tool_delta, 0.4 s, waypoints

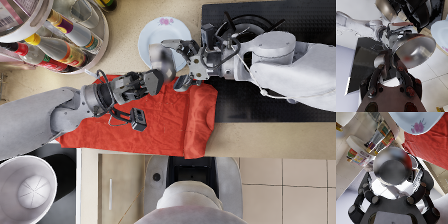R -67 518 133, -95 30 8, 17 71 -68, 119. L -85 486 97, 94 9 33, -29 70 65, 4. Camera 700, -12 99 2, 99 12 0

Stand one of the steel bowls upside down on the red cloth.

R499501519500499500459 L500500500500500500496
